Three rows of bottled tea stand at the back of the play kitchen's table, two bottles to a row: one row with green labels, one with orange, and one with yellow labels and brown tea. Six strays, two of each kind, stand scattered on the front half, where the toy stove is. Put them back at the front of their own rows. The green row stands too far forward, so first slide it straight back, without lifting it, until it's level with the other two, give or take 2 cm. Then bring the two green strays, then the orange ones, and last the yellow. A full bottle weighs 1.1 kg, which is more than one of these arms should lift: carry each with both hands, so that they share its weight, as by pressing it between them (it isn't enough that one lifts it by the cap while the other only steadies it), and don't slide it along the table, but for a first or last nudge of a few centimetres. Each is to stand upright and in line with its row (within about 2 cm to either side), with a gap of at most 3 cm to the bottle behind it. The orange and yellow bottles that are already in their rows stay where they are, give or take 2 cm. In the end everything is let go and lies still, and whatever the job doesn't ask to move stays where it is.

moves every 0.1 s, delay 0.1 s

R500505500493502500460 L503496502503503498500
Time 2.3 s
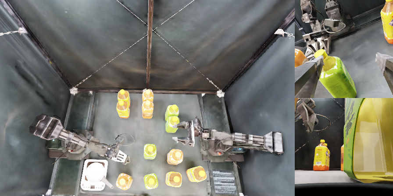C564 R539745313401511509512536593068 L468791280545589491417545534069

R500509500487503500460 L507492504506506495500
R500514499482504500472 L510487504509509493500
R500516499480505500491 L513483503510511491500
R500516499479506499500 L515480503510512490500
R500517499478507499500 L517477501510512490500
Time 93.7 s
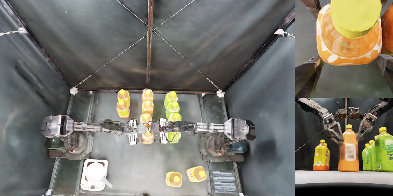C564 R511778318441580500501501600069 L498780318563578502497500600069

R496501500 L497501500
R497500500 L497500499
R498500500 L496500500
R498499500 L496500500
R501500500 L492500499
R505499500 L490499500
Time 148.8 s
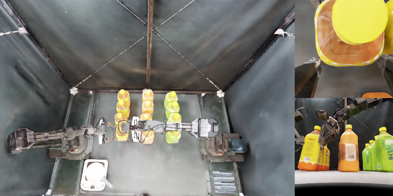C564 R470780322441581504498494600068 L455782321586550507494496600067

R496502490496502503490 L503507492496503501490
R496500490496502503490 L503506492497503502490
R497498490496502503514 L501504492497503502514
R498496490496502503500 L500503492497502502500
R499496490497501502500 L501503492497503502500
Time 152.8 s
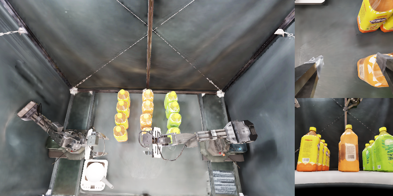C564 R498744295435576504504498600068 L450742292579561499498505600069

R508504484498498499500 L507509498506499503500
R507504486498498498500 L507509499506499503500
R506505487498498498500 L507510499505500503500
R506504487498498499500 L506510498505500503500
R505504487498498499500 L507510499505500502500
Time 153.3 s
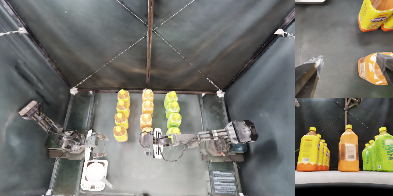C564 R499744294436577503503498600068 L450743291578562500497504600069

R504503489 L505508500504500502500
R503502494 L503505500
R502501497 L501503501
R501501498
hold
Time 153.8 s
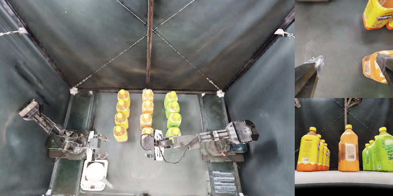C564 R500745292436577501502500600068 L451744291578563501497501600069

hold
hold
hold
hold
hold
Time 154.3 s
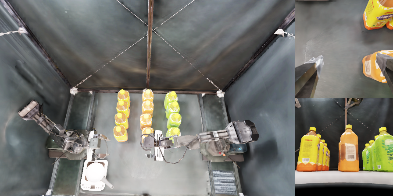C564 R500745292436577501502500600068 L451744291578563502497501600069

hold
hold
hold
hold
hold
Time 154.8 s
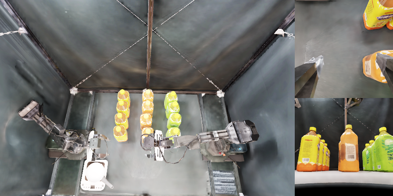C564 R500745292436577501502500600068 L451744291578563502497501600069

hold
hold
hold
hold
hold
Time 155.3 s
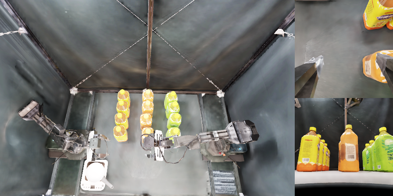C564 R500745292436577501502500600068 L451744291578563502497501600069

done
